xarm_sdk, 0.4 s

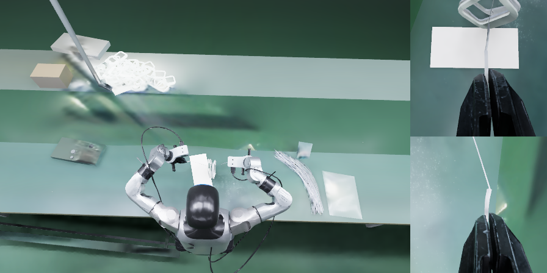R 310 -177 202, 48 13 -87, 87 0 49, 0. L 298 108 196, 13 -60 -79, -97 -24 2, 0. Camera -150 6 1191, 51 0 -86, 3 -100 1
right.set_servo_cartesian([309.7, -176.9, 202.0, 150.6, -6.4, 93.5])
right.set_gripper_position(3)
left.set_servo_cartesian([298.1, 107.5, 195.9, 178.8, -37.6, -75.3])
left.set_gripper_position(2)

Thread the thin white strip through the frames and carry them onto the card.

right.set_servo_cartesian([320.8, -164.1, 187.3, 150.2, -6.0, 95.0])
right.set_gripper_position(0)
left.set_servo_cartesian([301.2, 121.8, 182.2, 178.9, -37.7, -70.7])
left.set_gripper_position(0)
